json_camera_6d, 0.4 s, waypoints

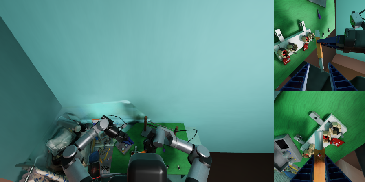R 70 484 1044, -23 64 73, 54 71 -45, 22. L -39 413 1017, 80 55 24, 53 -47 -70, 42. Camera 1267, -2 -71 -71
{"right": {"position": [0.070, 0.484, 1.044], "rotation": [0.810, -0.294, 0.508, 0.540, 0.711, -0.450], "gripper": 0.022}, "left": {"position": [-0.039, 0.413, 1.017], "rotation": [0.274, -0.687, 0.673, 0.532, -0.475, -0.701], "gripper": 0.042}}

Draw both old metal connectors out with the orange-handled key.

{"right": {"position": [0.071, 0.483, 1.043], "rotation": [0.934, 0.357, -0.015, -0.273, 0.686, -0.675], "gripper": 0.000}, "left": {"position": [-0.016, 0.428, 1.023], "rotation": [0.271, -0.688, 0.673, 0.533, -0.475, -0.700], "gripper": 0.042}}
